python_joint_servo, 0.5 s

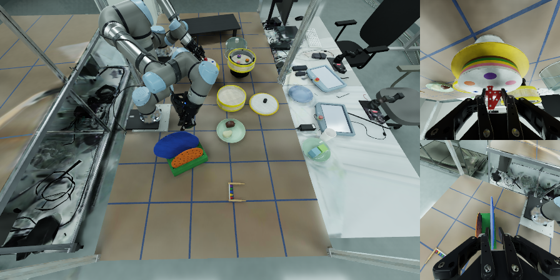R joints 43 -96 100 -86 -117 108, 285 -666 326, -46 -21 -86, -44 90 2, 30. L joints -119 -92 -142 8 96 -185, 391 36 181, 66 -25 -71, 36 93 0, 42. Camera 424 -1125 998, 0 49 -87, 100 -1 -1
right.servo_j([0.743, -1.669, 1.753, -1.499, -2.049, 1.888])
right.gripper.move(0.030)
left.servo_j([-2.078, -1.600, -2.472, 0.140, 1.670, -3.235])
left.gripper.move(0.042)

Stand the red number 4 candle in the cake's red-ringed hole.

right.gripper.move(0.029)
left.servo_j([-2.080, -1.598, -2.473, 0.147, 1.674, -3.235])
left.gripper.move(0.059)
